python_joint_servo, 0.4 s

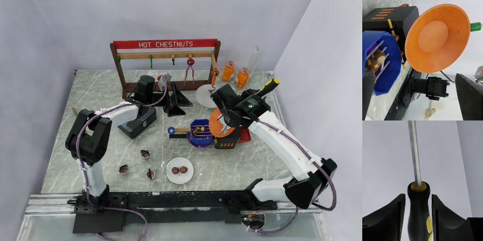R joints 36 76 81 -74 58 -99, 295 -287 344, 66 -58 -49, 73 63 24, 26. L joints -27 108 69 15 50 -59, 351 -37 193, 19 -95 -25, -16 -28 94, 88. Camera -175 17 953, 52 -4 -85, -2 -100 3
right.servo_j([0.636, 1.325, 1.408, -1.286, 1.015, -1.719])
right.gripper.move(0.026)
left.servo_j([-0.474, 1.881, 1.197, 0.254, 0.875, -1.023])
left.gripper.move(0.088)

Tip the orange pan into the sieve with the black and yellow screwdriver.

right.servo_j([0.470, 1.288, 1.369, -1.250, 0.767, -1.675])
right.gripper.move(0.000)
